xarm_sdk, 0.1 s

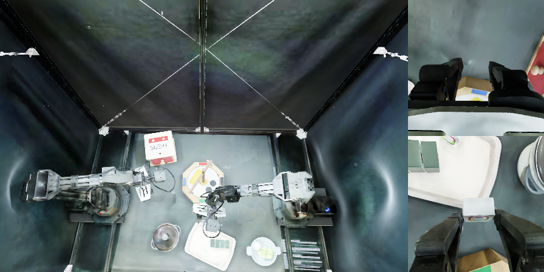R -87 -13 84, -45 29 -84, 8 95 28, 37. L 54 243 158, 6 -18 -98, 95 31 0, 35. Camera -206 -10 1247, 44 0 -90, 2 -100 1
right.set_servo_cartesian([-87.3, -12.9, 83.8, 161.3, -27.2, -176.2])
right.set_gripper_position(495)
left.set_servo_cartesian([53.6, 243.3, 157.6, -179.9, 11.1, 107.9])
left.set_gripper_position(462)

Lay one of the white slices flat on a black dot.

right.set_servo_cartesian([-72.0, -23.7, 91.2, 159.2, -17.5, -170.3])
right.set_gripper_position(344)
left.set_servo_cartesian([52.5, 246.2, 149.3, -180.0, 9.2, 108.0])
left.set_gripper_position(458)
